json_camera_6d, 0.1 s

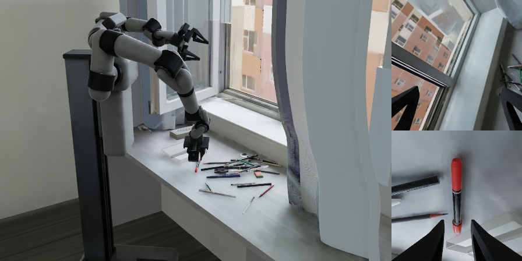R 7 114 1948, 4 76 65, -99 -5 12, 29. L 26 -339 1941, 91 40 -9, -40 82 -41, 89. Camera 822, 0 -94 -34
{"right": {"position": [0.007, 0.114, 1.948], "rotation": [-0.124, 0.647, -0.752, -0.991, -0.049, 0.122], "gripper": 0.029}, "left": {"position": [0.026, -0.339, 1.941], "rotation": [0.088, -0.412, -0.907, -0.403, 0.818, -0.411], "gripper": 0.089}}

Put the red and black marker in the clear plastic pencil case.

{"right": {"position": [0.006, 0.114, 1.948], "rotation": [-0.124, 0.647, -0.752, -0.991, -0.049, 0.121], "gripper": 0.029}, "left": {"position": [0.025, -0.338, 1.941], "rotation": [0.088, -0.411, -0.907, -0.403, 0.818, -0.410], "gripper": 0.089}}
